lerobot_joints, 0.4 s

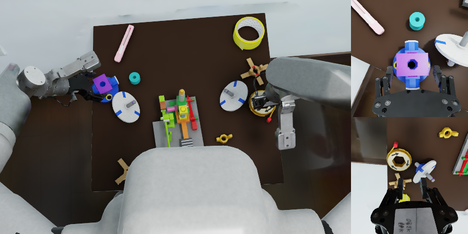R joints 96 51 -128 -107 -37 -31 47, 360 -226 193, 9 -1 -100, -15 99 -2, 29. L joints -41 42 70 -53 -29 3 -44, 476 245 68, 28 -55 -79, -89 -46 0, 68. Camera 10 23 1291, 28 -1 -96, -3 -100 0
{"right_j1.pos": 95.7, "right_j2.pos": 51.2, "right_j3.pos": -127.6, "right_j4.pos": -106.6, "right_j5.pos": -37.1, "right_j6.pos": -31.2, "right_j7.pos": 47.2, "right_grip.pos": 42, "left_j1.pos": -40.9, "left_j2.pos": 42.0, "left_j3.pos": 70.0, "left_j4.pos": -52.7, "left_j5.pos": -29.5, "left_j6.pos": 3.3, "left_j7.pos": -44.1, "left_grip.pos": 98}

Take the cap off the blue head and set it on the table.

{"right_j1.pos": 95.7, "right_j2.pos": 51.2, "right_j3.pos": -127.6, "right_j4.pos": -106.6, "right_j5.pos": -37.1, "right_j6.pos": -31.2, "right_j7.pos": 47.2, "right_grip.pos": 42, "left_j1.pos": -41.1, "left_j2.pos": 38.6, "left_j3.pos": 70.4, "left_j4.pos": -48.4, "left_j5.pos": -28.9, "left_j6.pos": 1.9, "left_j7.pos": -43.6, "left_grip.pos": 100}
